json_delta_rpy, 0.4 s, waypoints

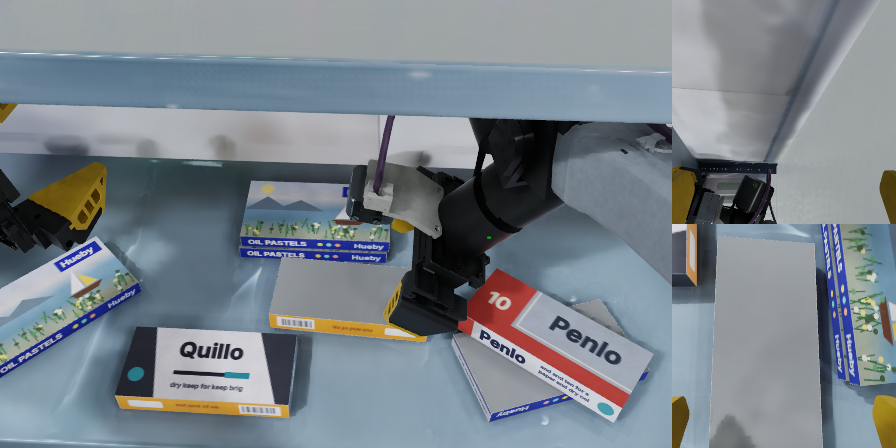R 318 -48 62, 16 56 -81, 99 -7 14, 92. L 306 223 225, 84 -52 13, -3 21 98, 92. Camera -112 -11 558, 70 4 -72, 5 -100 0

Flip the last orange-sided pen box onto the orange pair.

{"right": {"position": {"x": -3.4, "y": -7.3, "z": -9.6}, "rotation": {"roll": -1.9, "pitch": 2.4, "yaw": 0.0}, "grip": 1.00}, "left": {"position": {"x": -0.1, "y": -0.1, "z": 0.0}, "grip": 1.00}}
